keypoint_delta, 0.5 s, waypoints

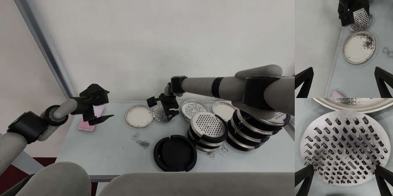R 118 593 491, 0 100 -1, -19 1 98, 87. L -140 415 377, 64 53 56, 24 55 -80, 89. Base. Camera 618, 2 71 71, 100 -2 0

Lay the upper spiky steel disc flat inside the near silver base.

R510467502500501509502498499 L500500500500500500500500500 B500500500
